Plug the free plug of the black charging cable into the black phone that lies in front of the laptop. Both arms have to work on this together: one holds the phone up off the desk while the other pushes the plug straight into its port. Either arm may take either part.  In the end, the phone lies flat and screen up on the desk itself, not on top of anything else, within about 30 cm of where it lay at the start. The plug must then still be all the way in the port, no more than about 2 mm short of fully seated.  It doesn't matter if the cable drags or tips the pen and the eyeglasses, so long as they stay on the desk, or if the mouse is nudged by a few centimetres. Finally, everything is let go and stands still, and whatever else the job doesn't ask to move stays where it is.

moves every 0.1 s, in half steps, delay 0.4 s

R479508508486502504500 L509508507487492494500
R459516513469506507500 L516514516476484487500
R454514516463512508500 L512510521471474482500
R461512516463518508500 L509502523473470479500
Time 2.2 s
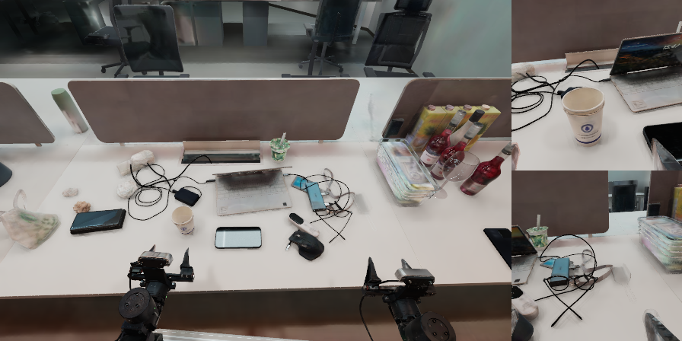C547 R591660324500501600600510500088 L444667331504515599600505496089

R461516516462518511500 L511506522472470477500
R458518516462516511500 L514512520471472478500
R455518515461514512500 L513516518467472480500
R453518514460514510500 L515518517467472480500
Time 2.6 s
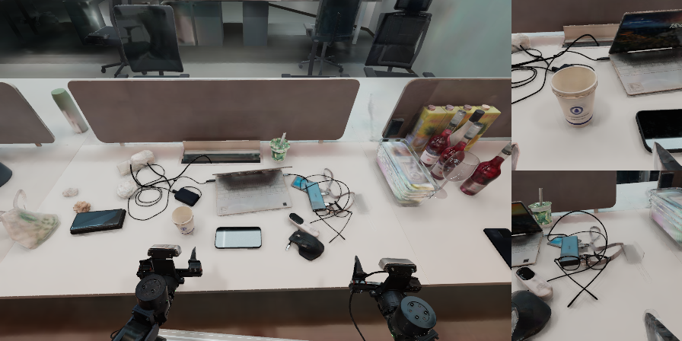C547 R582663327500520598599512498088 L448671333498533594600499502089

R453520512460514510500 L515520517467472480500
R453522512461514509500 L515522514465472481500
R453522512461512509500 L515520514465472481500
R449522512460512510500 L517522513465474481500
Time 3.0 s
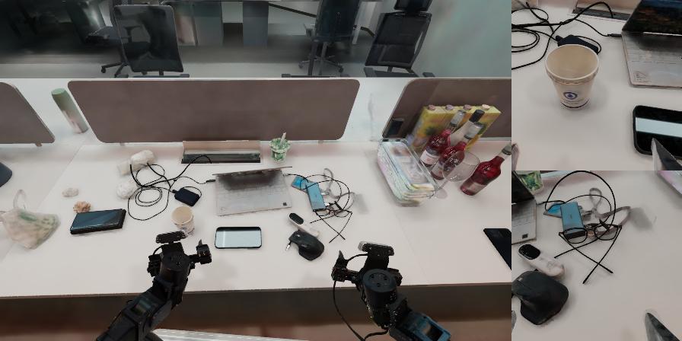C547 R572667330504545589598515488088 L452673338490552584598489519089

R450522509458512509500 L519522512464476479500
R449522508457510510500 L516522511463474480500
R450522507457510510500 L518522510464474482500
R450520507458510509500 L518524510464476482500
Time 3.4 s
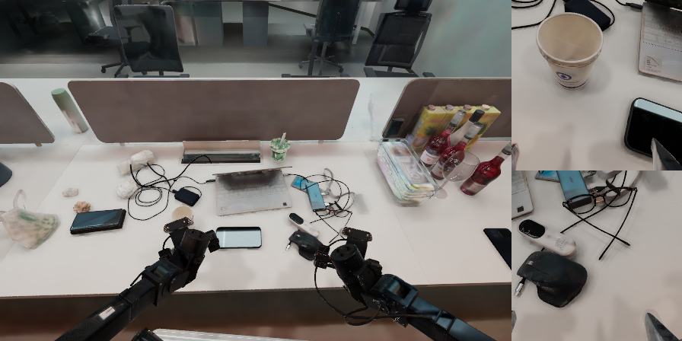C547 R563671334507567574596515477088 L456676342484571569592485537089

R452520505457510507500 L518522510464476482500
R452520505457510507500 L518520510464476482500
R452520505456510508500 L519520508462476483500
R451520504456510508500 L519522505461476481500
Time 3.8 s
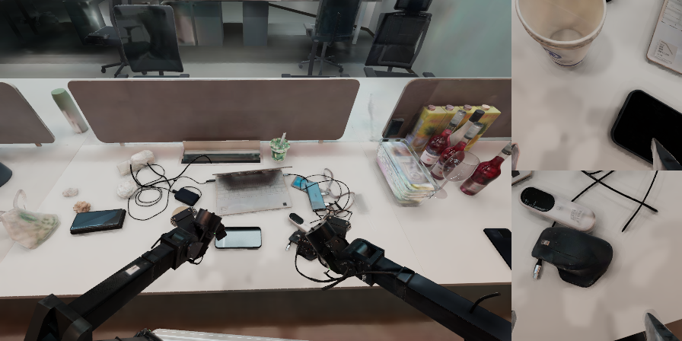C547 R552675337506584554594514468088 L461679345485586549583484553089

R456518501459508506500 L516520504465476484500
R464514498465508504500 L513516502468480486500
R473510498472506503500 L509510499475484489500
R488504496481504500500 L504506495483490494500
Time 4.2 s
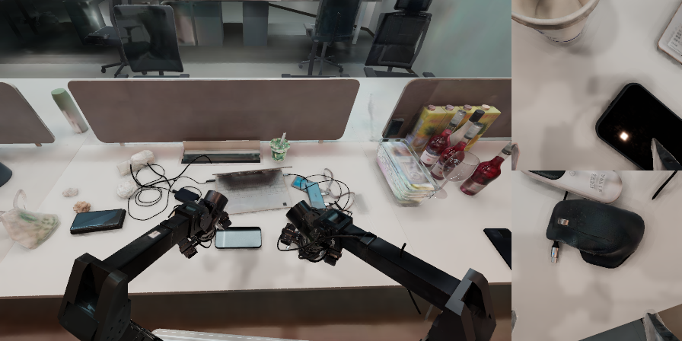C547 R541679340503595530591510459088 L465683349490596527573488568089

R492504495484504500500 L503504493485492495500
R491502496484504500500 L502504496486492497500
R489504497484504500500 L501504497486492497500
R492502495486504499500 L501504497486492497500
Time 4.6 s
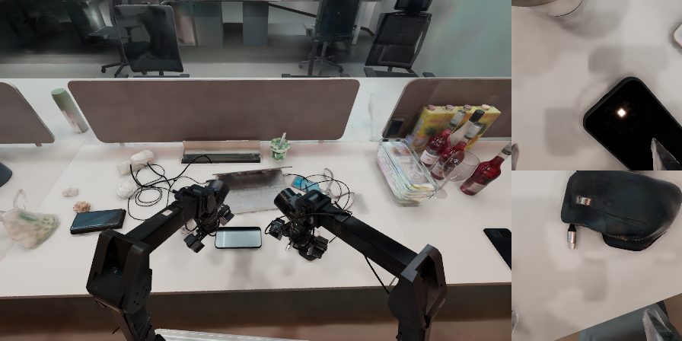C547 R533682341500599511589505454088 L468686352497599510564494577089

R492502495486502499500 L501504497486492497500
R492502495487502501500 L502504496486492497500
R492502495488502500500 L501504495486492497500
R499500494492502498500 L498502492492494498500
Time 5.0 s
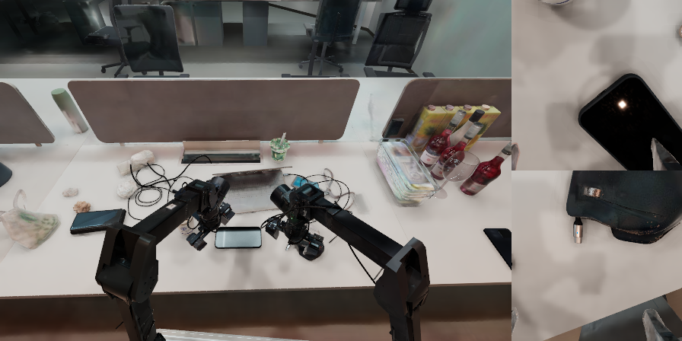C547 R530683342498600503588503452088 L470687353500600503561497580089

R503498493495502499500 L495500491496496500500
R505498492 L495498491
R504496495 L496498493
R506496494 L496498493
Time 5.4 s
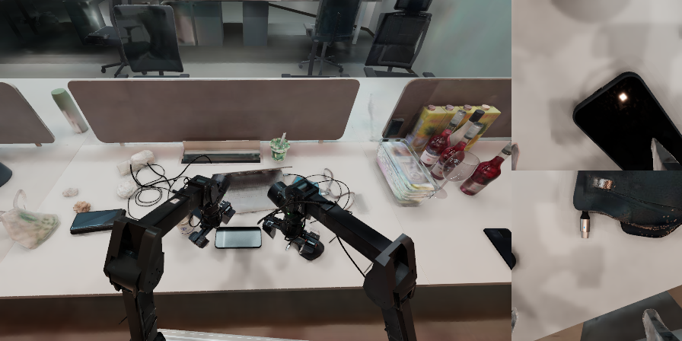C547 R528684342497600497587501451088 L471688353503600498558500582089

R506498494 L496498493
R504498495 L497498495
R502498496
hold
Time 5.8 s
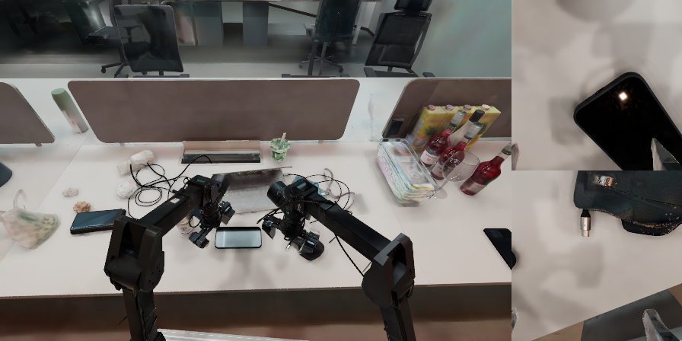C547 R528684342496600495587501451088 L471688353503600497556501583089

hold
hold
R502510508498500501460 L515506505499486503500
R505520513494500501460 L531514512500472504500
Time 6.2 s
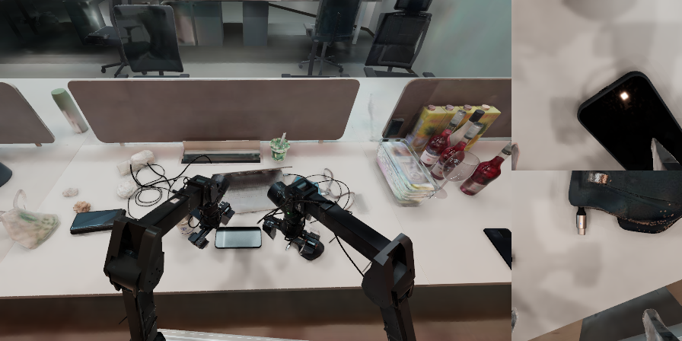C547 R528684342497600494587500450088 L470688352503600496556502583089

R504530519493500504460 L541520515501464506500
R505532520491498505468 L543522514501462506500
R502530520492498507480 L544520518503460505500
R501530518491498505492 L542522519503460505500
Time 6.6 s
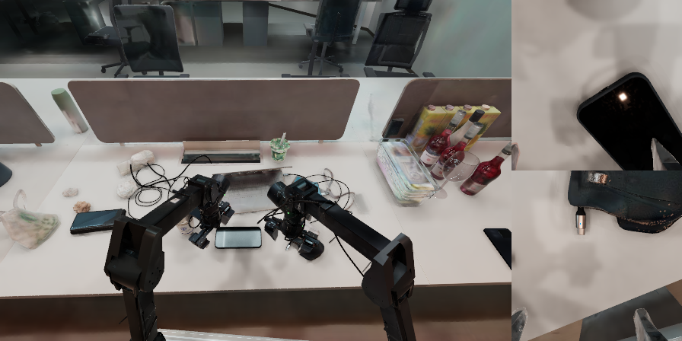C547 R528684342497600494587500450075 L470688353503600496554502584089

R501526518493498504500 L538520517501462506500
R502524515495496503500 L533518513501466506500
R502520511495496503500 L526514508501472506500
R499512505 L515510505500484504500
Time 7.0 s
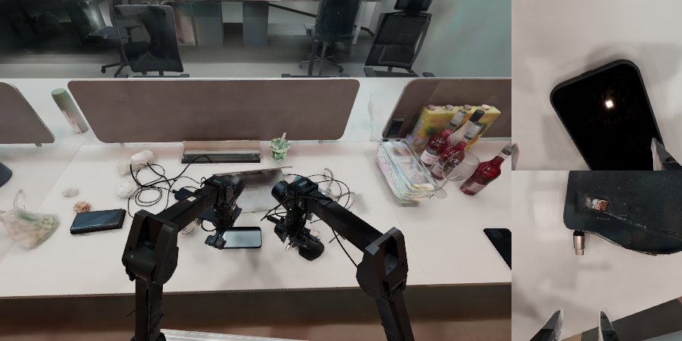C547 R530690346495599488586499449025 L479692355500600497531503595089

R500510504498498504500 L512508504500488504500
R500510504 L512510504500488504500
R501512506497498502500 L514510503499486503500
R501514506497498502500 L515510502499488503500
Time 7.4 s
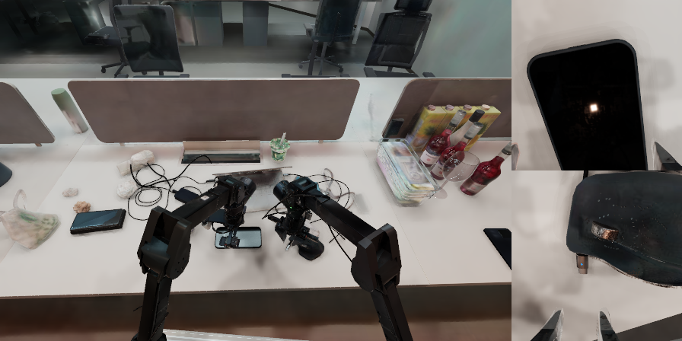C547 R531694348493599485586499450024 L485694357497600498513502599089

R501512506495498503500 L515510505501488502500
R500510504 L514510503501488502500
R499508503 L509506504499492503500
R497506499 L505504501
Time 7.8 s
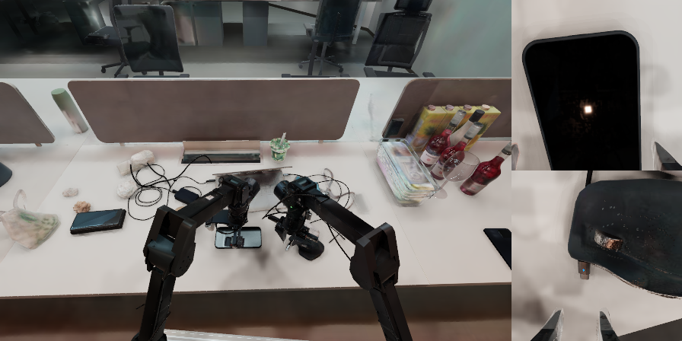C547 R531695349492598484587499450024 L488695358496600498505502600089

hold
L499504498
L500504500
L500504500
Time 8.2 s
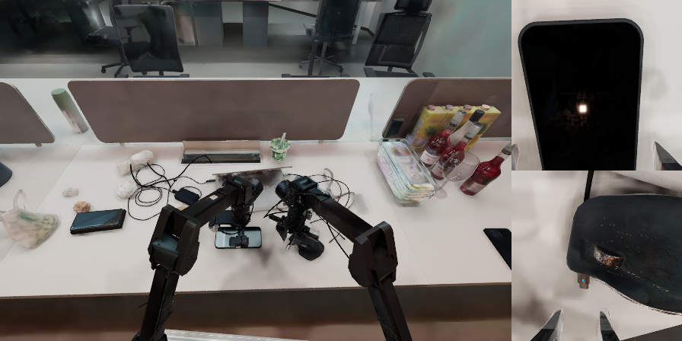C547 R531697350491598483586499450024 L490696359496600498498502600089

hold
hold
hold
hold
R500504500 L500506500
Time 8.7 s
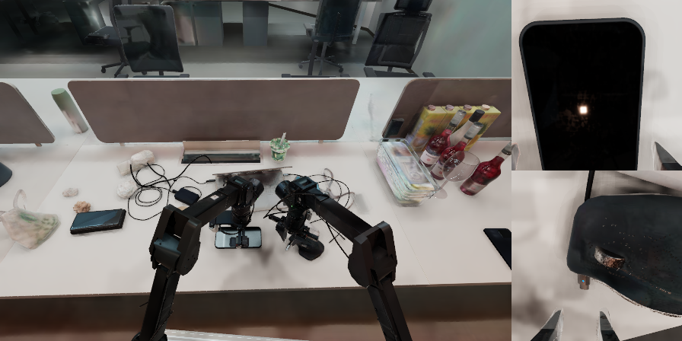C547 R531697350491598482587499450024 L490697359495600497498502600089

R500510500 L501512502
R500512500 L501514502
R502514499 L500516500
R502514499 L501518502
R501512502 L501516502
R501512502 L501516502
R501514502 L501516502
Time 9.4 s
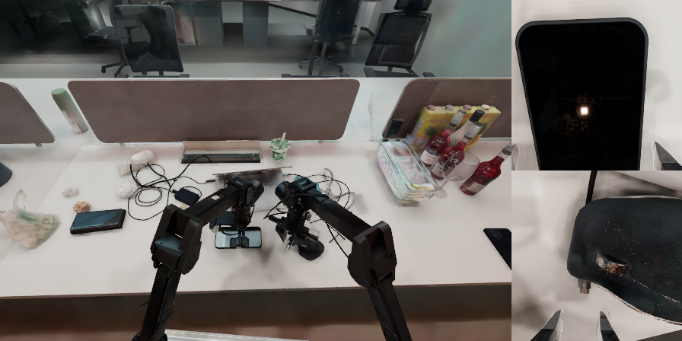C547 R531698350491598482587499450024 L489698358494600497498503600089

R503514501500498500500 L500516500
R505512504 L500510500
R508512509 L501504502
R508508509
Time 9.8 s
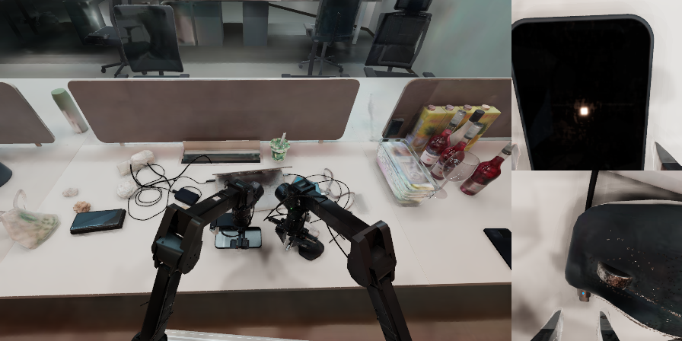C547 R531700350491598482587499451024 L489701359494600497498503600089

R506506510
R507504512
R506504510
R505506504
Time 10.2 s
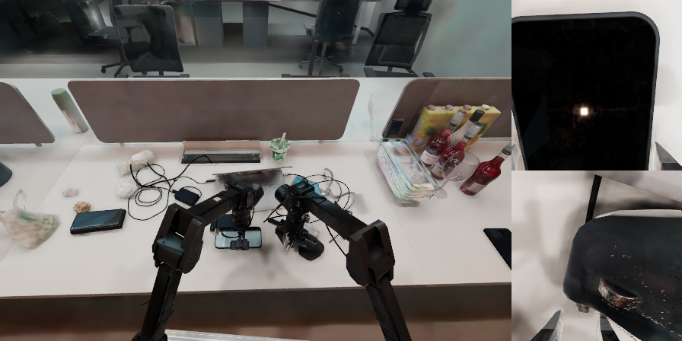C547 R531702350491598482588499452024 L489702358494600497498503600089

R505508501
R504510500
R504510500
R504510500
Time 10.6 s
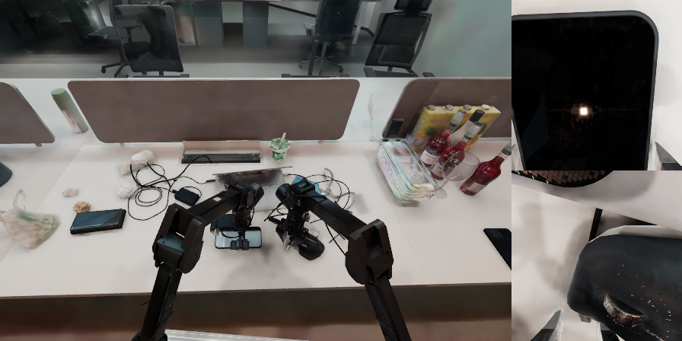C547 R532703352491598482588500452024 L490702359494600497498503600089

R505512501
R500500500500500500500
hold
hold
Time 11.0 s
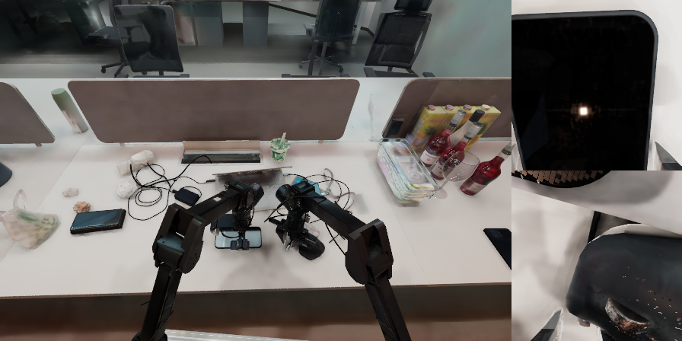C547 R532704352490598482588500452024 L490702359494600497498503600089

hold
R500502500500500500476 L500500500500500500460
R500502500500500500476 L500500500500500500460
R502502499500500500488 L502500499500500500460
R502502499500500500491 L499500498500500500460
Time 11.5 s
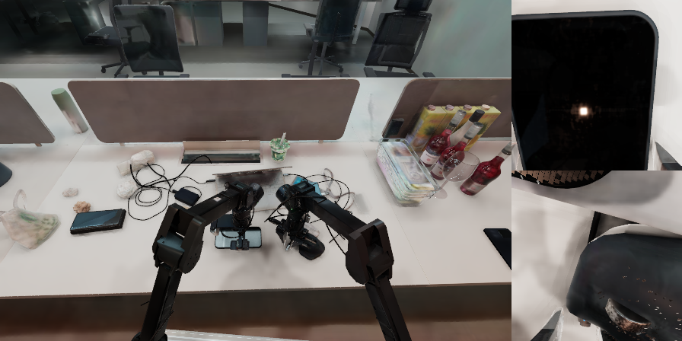C547 R532704352490598482587500452024 L490702359494600497498503600089

R502502499500500500491 L499500498500500500460
R502502499500500500491
R499500494 L501492495500516500490
R496498489 L501486490500532500490
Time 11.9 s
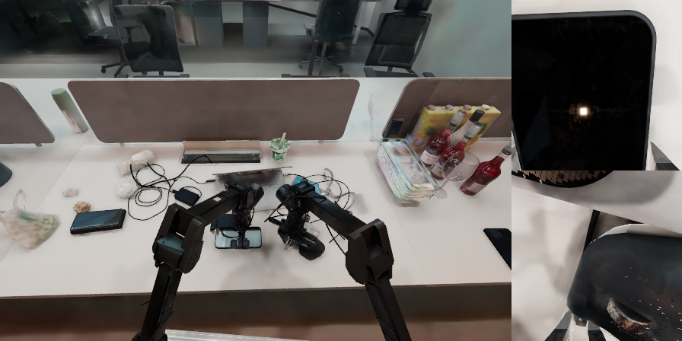C547 R531704352490598482587500452010 L490702359494600498498502600083

R492496484 L503484489500546500490
R490494480 L504482491502548499490
R489492481 L505484492503548498490
R489488486 L506486494503548498490
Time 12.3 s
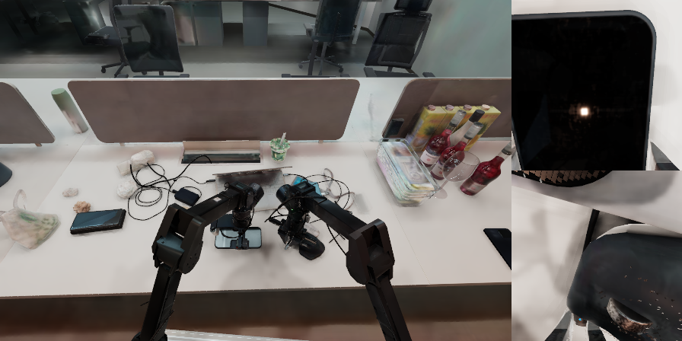C547 R531704352489598483588501452010 L490702358494600498502503600083

R489484490500504500491 L506486499505548497490
R490482495500506500491 L504486500505548497490
R493480500503510501491 L505486501505548497490
R494478501503514501491 L507486500505548497490
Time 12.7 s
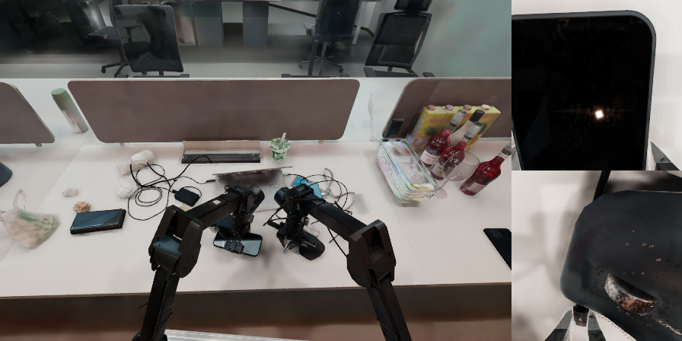C547 R530704348490598481588500453010 L489702355493600497530505595083

R495478503503514501491 L506486499505548497490
R495478503501514502491 L507486500505548497490
R494476506501514502491 L507488500505548497490
R493474509501514502491 L507488500506548499490
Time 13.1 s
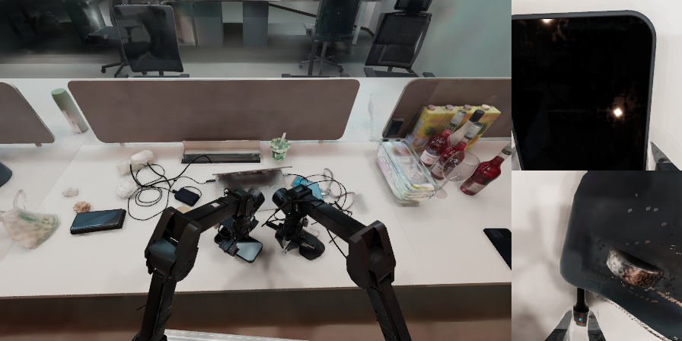C547 R529704347491598481587499451010 L490702353494600498553505585083

R495474508501514502491 L507486500509548499490
R498478508501514502491 L510486501512548500490
R498480508500516500491 L508486502515546502490
R496480509503516501491 L506486506518546503490
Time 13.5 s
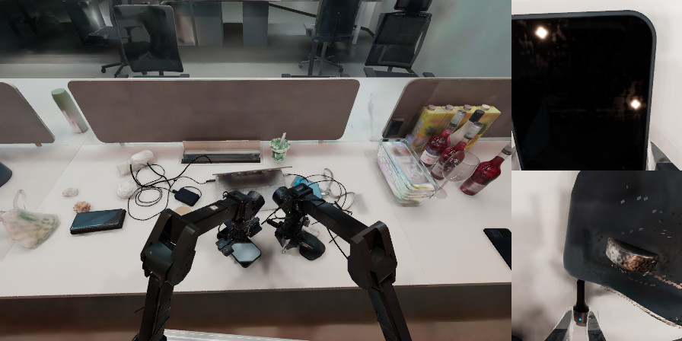C547 R529702348490598482583499444010 L490702352494600499574505567083

R498484508502514499491 L506486506520544502490
R498488508500514500491 L505486509522544501490
R498486508501514502491 L505486509524544502490
R499490505500516500491 L502488508525544503490
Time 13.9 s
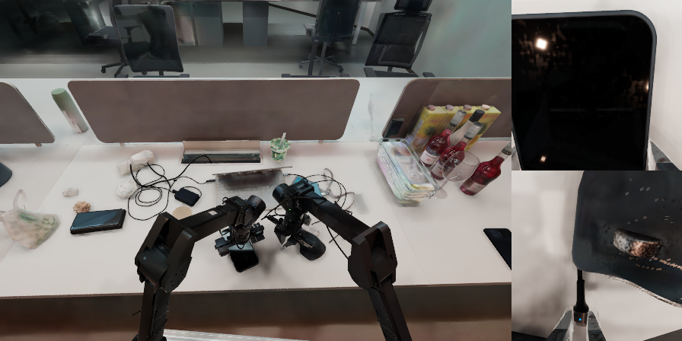C547 R528699349488598483579499439010 L491702349494600503590504543083

R499490505500516500491 L500490507525544503490
R500490507502516499491 L501488509524544502490
R498490508503514501491 L503486510526542501490
R499488510503514501491 L504486511527542498490
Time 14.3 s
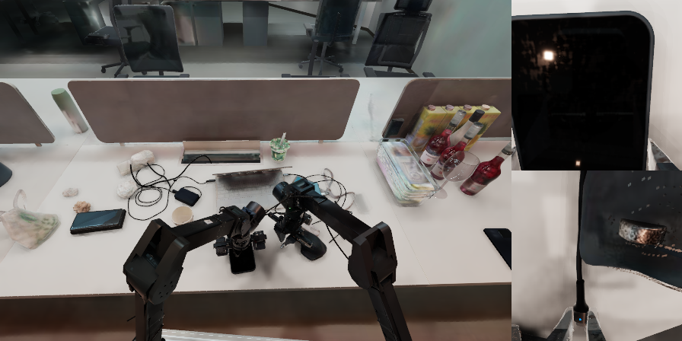C547 R527698350487598484574499432010 L492701347497599515599501514083

R500488507501514502491 L505486513527542495490
R498486508501516502491 L507486512526544493490
R496486509503516501491 L508486509526544493490
R497486511503516501491 L507486508525544492490
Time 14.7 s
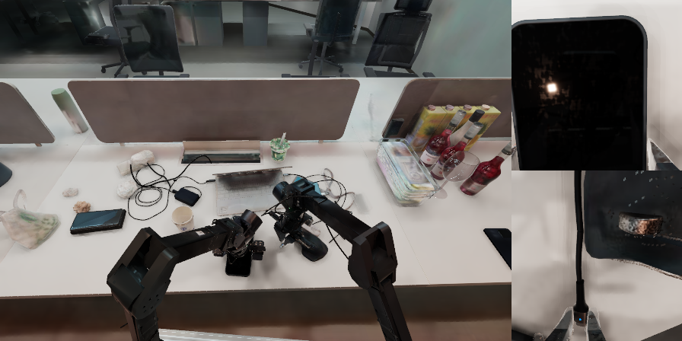C547 R527698350487598485568498427010 L492702345503597525599500488083

R500486512503514501491 L507486508524544490490
R499484510503514501491 L504488507523542491490
R499486510503514501491 L505486509523542491490
R497486511503516501491 L508484509523542488490
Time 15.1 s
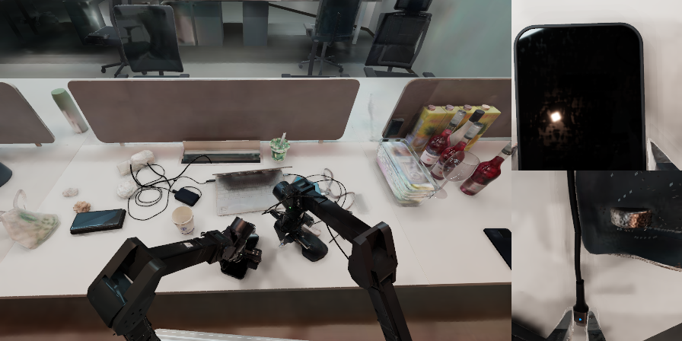C547 R527698351486598485563497422010 L492701343515593534593499462083

R497486511503516501491 L514482508521544485490
R499486510503516501491 L516482507520546483490
R499486510503516501491 L516482507520548483490
R499486510503514501491 L518482503517550483490
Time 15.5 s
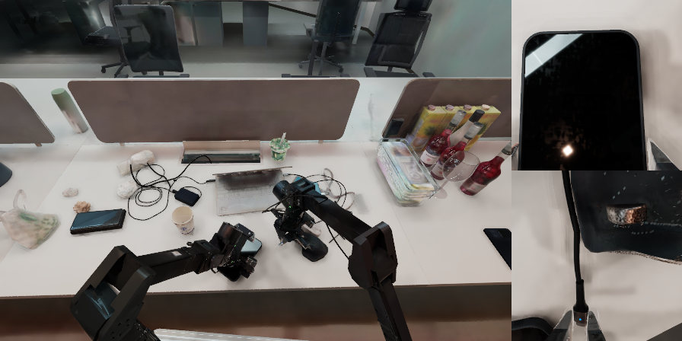C547 R527698352485598487557497418010 L491702341529589536580499440083

R500486507503514501491 L520482498516550484490
R500486507503516501491 L520482498514550485490
R500486507503516501491 L525474503510536489490
R500488507503516501491 L531464512506520494490
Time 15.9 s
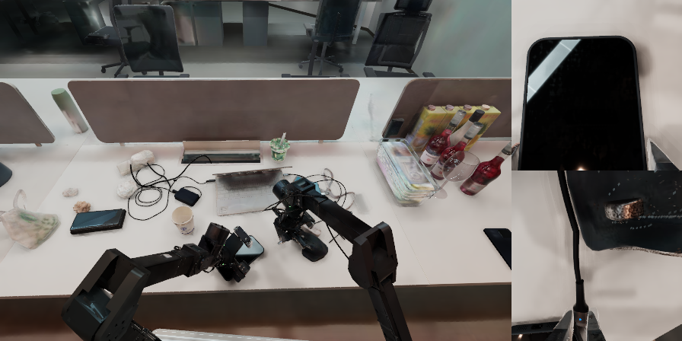C547 R526697353485598488551497414010 L491702340544584533563498422082

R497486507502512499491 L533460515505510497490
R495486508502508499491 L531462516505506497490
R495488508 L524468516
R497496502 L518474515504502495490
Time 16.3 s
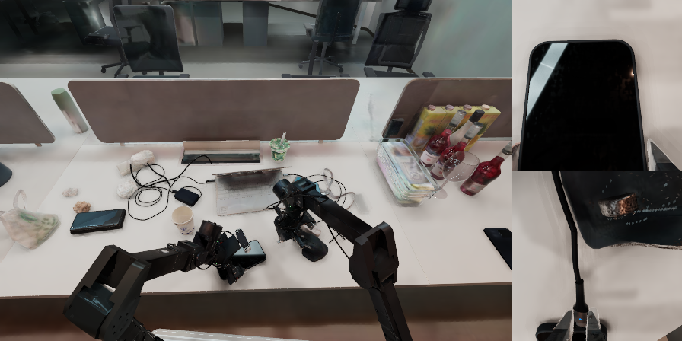C547 R526697354484598490544498410010 L492701338553581524544497410082

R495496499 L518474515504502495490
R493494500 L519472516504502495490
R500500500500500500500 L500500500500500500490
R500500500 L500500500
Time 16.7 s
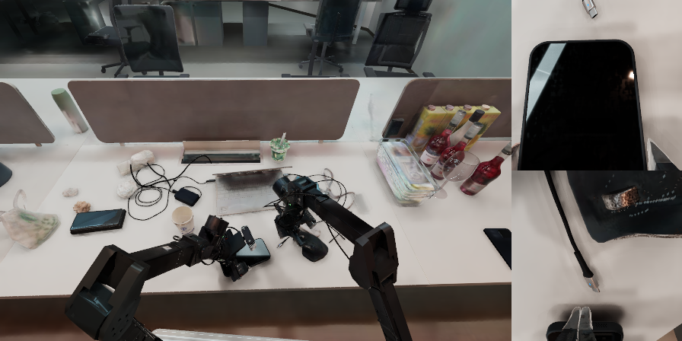C547 R525696355483598491540498409000 L495698339552583522541498409082

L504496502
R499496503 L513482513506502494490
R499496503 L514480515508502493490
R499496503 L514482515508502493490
